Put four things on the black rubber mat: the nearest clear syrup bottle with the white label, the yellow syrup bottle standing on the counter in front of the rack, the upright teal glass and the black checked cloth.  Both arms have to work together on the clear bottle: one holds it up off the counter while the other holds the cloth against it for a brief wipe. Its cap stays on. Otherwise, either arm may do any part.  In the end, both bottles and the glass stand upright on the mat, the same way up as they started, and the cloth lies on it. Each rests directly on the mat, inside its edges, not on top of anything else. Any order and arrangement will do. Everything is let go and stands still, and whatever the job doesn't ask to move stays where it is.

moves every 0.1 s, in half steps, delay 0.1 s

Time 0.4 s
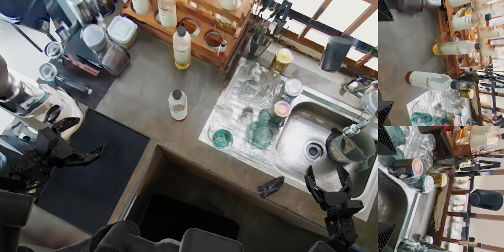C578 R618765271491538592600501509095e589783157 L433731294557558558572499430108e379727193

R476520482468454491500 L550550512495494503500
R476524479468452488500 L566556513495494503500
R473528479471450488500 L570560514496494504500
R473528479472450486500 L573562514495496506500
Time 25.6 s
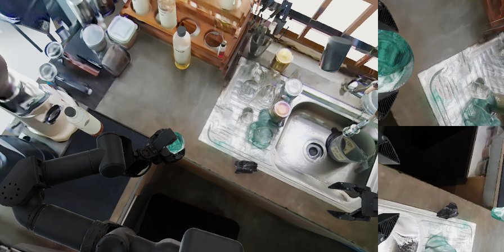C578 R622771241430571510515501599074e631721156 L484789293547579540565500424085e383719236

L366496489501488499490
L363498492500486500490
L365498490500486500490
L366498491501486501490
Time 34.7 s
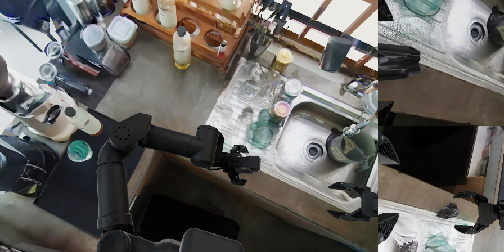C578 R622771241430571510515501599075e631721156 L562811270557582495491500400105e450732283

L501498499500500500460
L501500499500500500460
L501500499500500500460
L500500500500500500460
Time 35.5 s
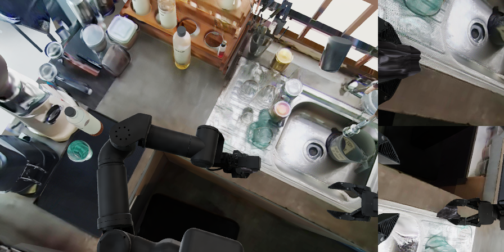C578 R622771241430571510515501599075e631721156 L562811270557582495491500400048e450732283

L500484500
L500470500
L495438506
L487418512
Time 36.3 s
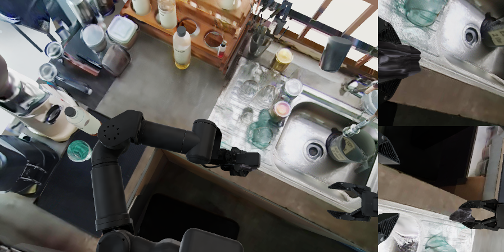C578 R622771241430571510515501599075e631721156 L558797271557582495491500400048e446725284

hold
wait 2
L488496505
L475498510500496500490
L445500523501490499490
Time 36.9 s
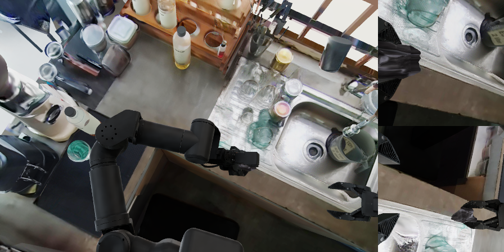C578 R622771241430571510515501599075e631721156 L556796272557582495492500400048e441724283

L421500529500486500490
L395500541500482500490
L384498544500480500490
L375500545500478500490
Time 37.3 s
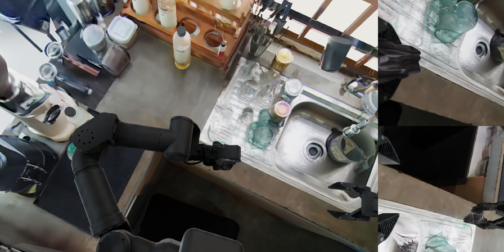C578 R622771241430571510515501599075e631721156 L536796280557582502504500400048e423723278

L376500540500478500490
L373500538500478500490
L373500538500476500490
L372500536501476499490
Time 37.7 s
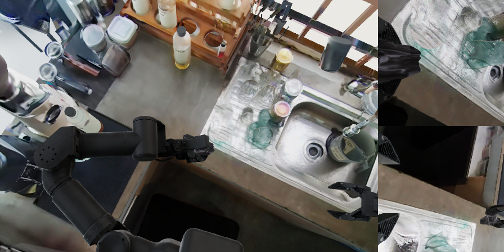C578 R622771241430571510515501599075e631721156 L511796288556582511519500402048e401721263

L372500534501476499490
L370502527500474500490
L370502524499474501490
L368502517499474501490
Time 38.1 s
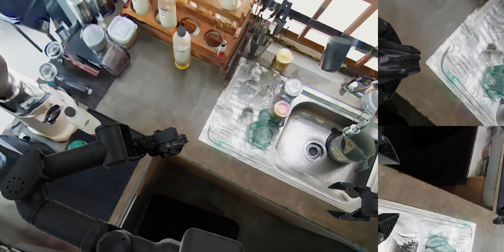C578 R622771241430571510515501599075e631721156 L485796294554582521536500407048e385718241

L368500514500472500490
L367502500500470500490
L365502490500470500490
L379504465499470499490
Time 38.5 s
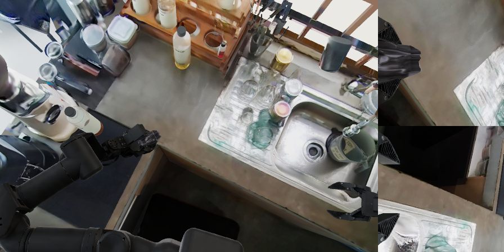C578 R622771241430571510515501599075e631721156 L458795295549582531553500415048e378714216

L392504450500468500490
L412504425499470501490
L421504411499472499490
L434506415499476499490
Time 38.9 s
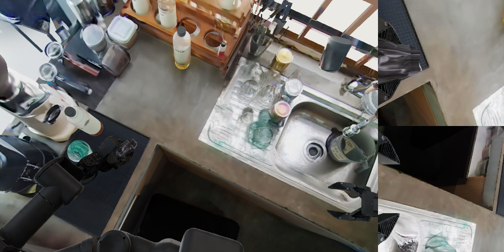C578 R622771241430571510515501599075e631721156 L438796282541582541570500428048e381710189

L439510424497476500490
L454512438499482499490
L460516449500484500490
L477526466500490500490
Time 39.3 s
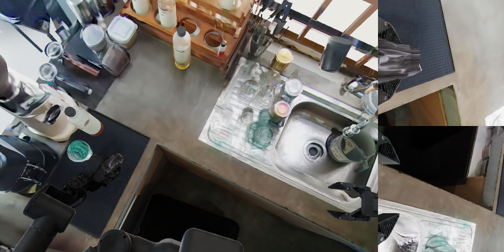C578 R622771241430571510515501599075e631721156 L427798270535582546579501439048e388706170

L490534481
L497542492
L499548499
L501536501e486510519
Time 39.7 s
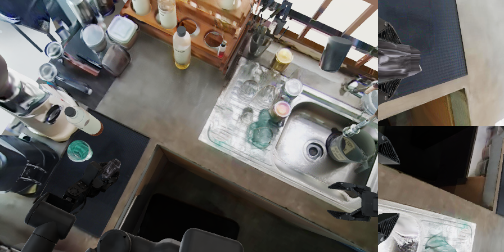C578 R622771241430571510515501599075e631721156 L426805267534582546580501440048e390707167

L500524500e490502515
L499512499
L499506499
hold
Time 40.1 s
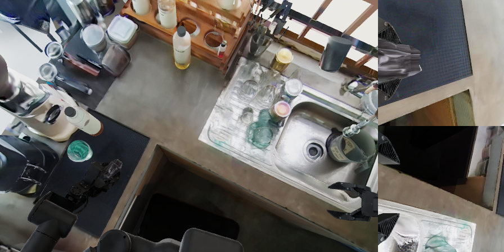C578 R622771241430571510515501599075e631721156 L426808268535582546580500440048e389708169

hold
L497500500500498500540
L497498500500498500540
L499494499500500500540
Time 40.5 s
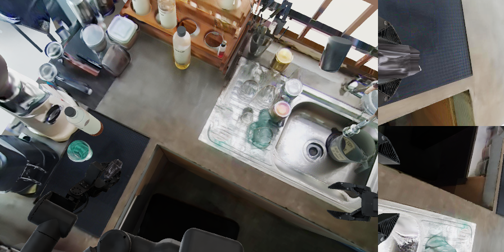C578 R622771241430571510515501599075e631721156 L426808268535582546580500440067e389708169

L499492499499500501540
L500480497500500500526
L497470497500500500517
L502440510500498500507
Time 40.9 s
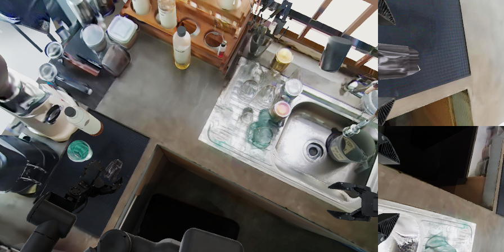C578 R622771241430571510515501599075e631721156 L426805267535582546580500440107e389706169

L510414522503498500500
L529404558506498500500
L542410582507498498500
L558422607510500498500
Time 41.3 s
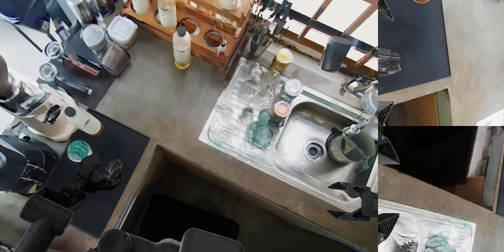C578 R622771241430571510515501599075e631721156 L432788277535580548582498443108e387704175

L558436615510496498500
L564450618510498498500
L566458619511498496500
L568468619508496497500
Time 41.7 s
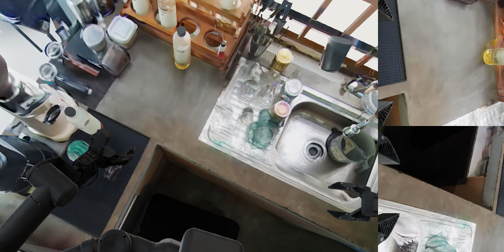C578 R622771241430571510515501599075e631721156 L444777300535576555584500446108e379707200

L570470620507496495500
L571474619507498495500
L568476619507496495500
L570480620507496495500
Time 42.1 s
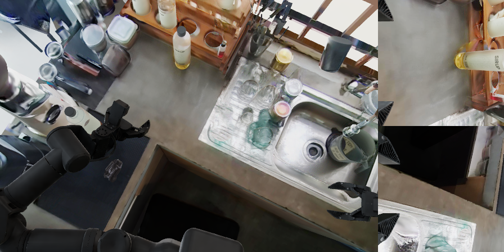C578 R622771241430571510515501599075e631721156 L458772324535572559586500449108e380712229

L570482620507498495500
L570484620504498496500
L569484622505498497500
L564484615505498497500
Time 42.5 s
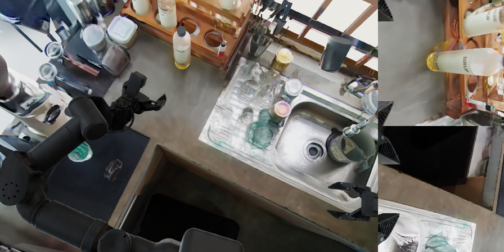C578 R622771241430571510515501599075e631721156 L472769348536569563587500450108e391718252

L558488604
L546492584503498497500
L537494567
L523498544
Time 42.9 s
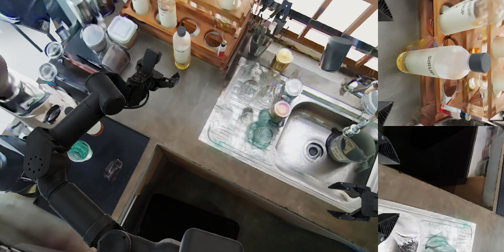C578 R622771241430571510515501599075e631721156 L482768366537567564587500451108e402721266

L516498527
L505500512
L502500504
hold
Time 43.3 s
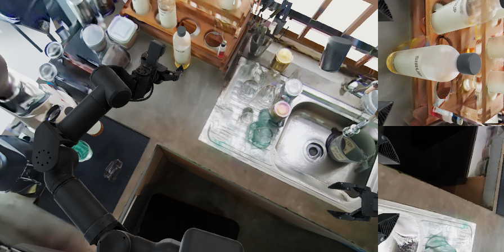C578 R622771241430571510515501599075e631721156 L484768369537567565587500451108e407721269

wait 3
L505502510
L511502518
L525508538
L536510556
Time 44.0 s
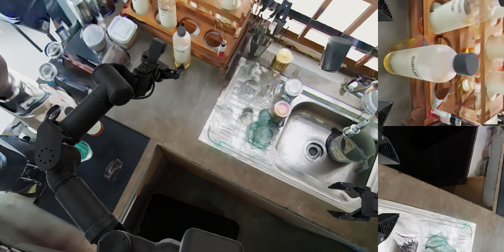C578 R622771241430571510515501599075e631721156 L486768374537567565587500451108e411721272

L539514561
L536512561
L527510551
L522506541
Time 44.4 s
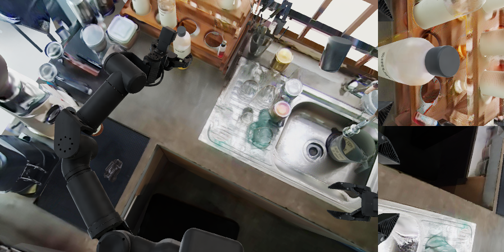C578 R622771241430571510515501599075e631721156 L494771385537567564587500450108e422721278

L512504529
L510502519
L502500510
L502498504
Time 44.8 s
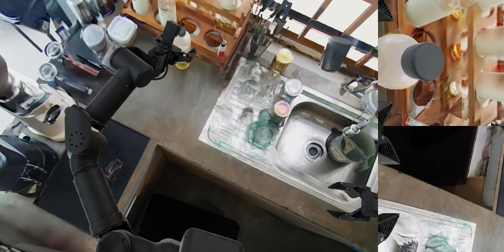C578 R622771241430571510515501599075e631721156 L496772389537567564587500451108e428721281

hold
hold
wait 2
L500500500503500500460
L500500500501500501460
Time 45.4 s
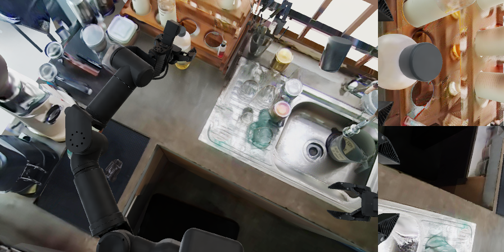C578 R622771241430571510515501599075e631721156 L496771389537567565587500451105e428721281

L499504499500500500460
L497502500500500500460
L497502500500500500460
L499502499500500500460
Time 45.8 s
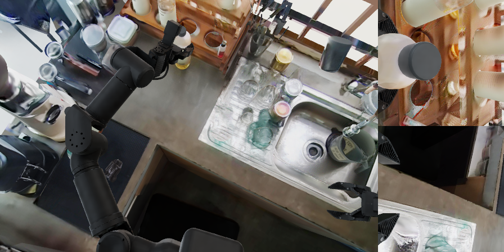C578 R622771241430571510515501599075e631721156 L496771389537566565587500451066e428721281

L499502499500500500460
L499502499500500500460
L497492497
L497480497
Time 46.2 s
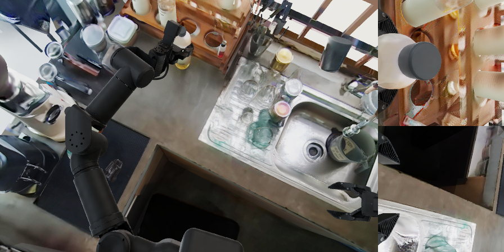C578 R622771241430571510515501599075e631721156 L496771389537566565587500450066e428720281

L494456492
L491434489
L491434489
L491452489
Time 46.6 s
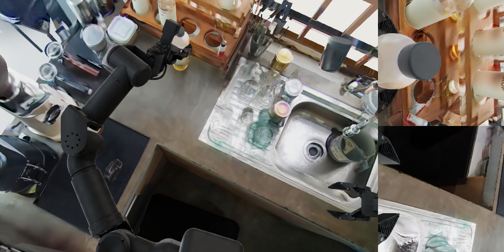C578 R622771241430571510515501599075e631721156 L494765386536567564587500451066e426718280

L495476493
L500482500
L503482503
L502482504
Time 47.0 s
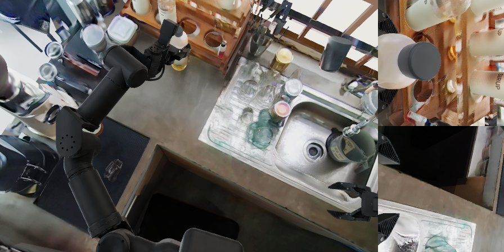C578 R622771241430571510515501599075e631721156 L493764385536568564587501450066e423718279

L500482506
L502484504
L502484504
L502484504
L494484492
L486484480
L467490450
L454494425
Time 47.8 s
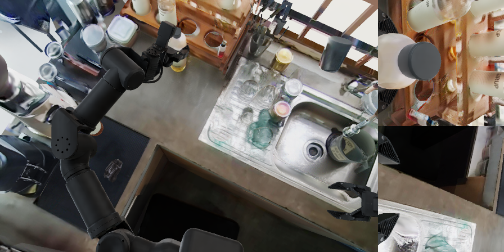C578 R622771241430571510515501599075e631721156 L490762379536567565587500451066e416718275

L437494402
L432492389
L429494384
L430494383
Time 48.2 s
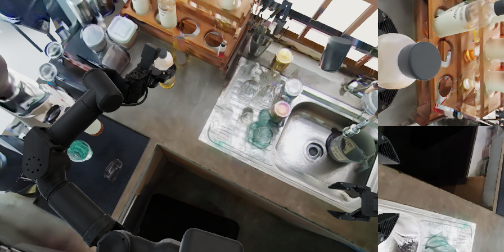C578 R622771241430571510515501599075e631721156 L477762358537567564587500451066e397718259

L429494381
L427494383
L429496384
L429500384
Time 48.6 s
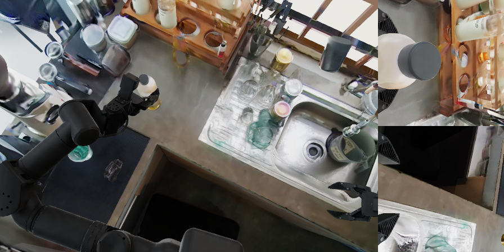C578 R622771241430571510515501599075e631721156 L462762334537567565587500450066e383714235

L430498385
L429496390
L437496402
L444498413
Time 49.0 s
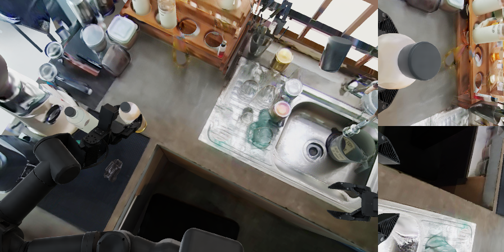C578 R622771241430571510515501599075e631721156 L448762311537567564587500450066e378712206

L454498428
L459500440
L473502461
L481506473
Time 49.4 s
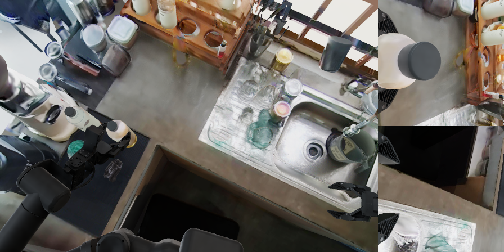C578 R622771241430571510515501599075e631721156 L440763299537567565587500451066e380713187

L493520486
L497536497
L503530500
L503520500
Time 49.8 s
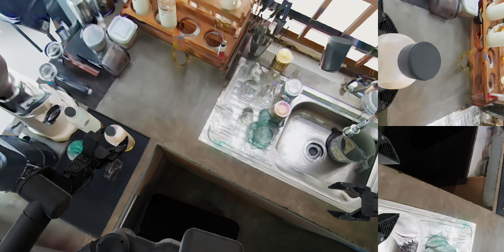C578 R622771241430571510515501599075e631721156 L439768297536567565587500451066e382715182

L501508501
hold
hold
hold
